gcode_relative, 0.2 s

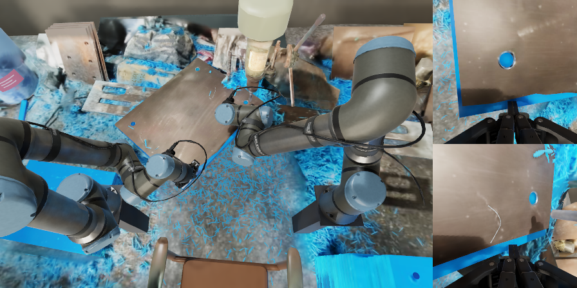R 396 -150 35, 47 -41 -78, 59 -52 63, 1. L 115 106 30, 25 -22 -94, 71 -62 34, 1. Camera -228 -15 1005, 45 2 -89, 1 -100 -2

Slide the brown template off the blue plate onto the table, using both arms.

T1 G91 G1 X0.2 Y0.3 Z-0.7 A0.0 B0.0 C0.0 S0.0
T2 G91 G1 X0.0 Y0.0 Z0.0 A0.1 B0.0 C-0.2 S0.0
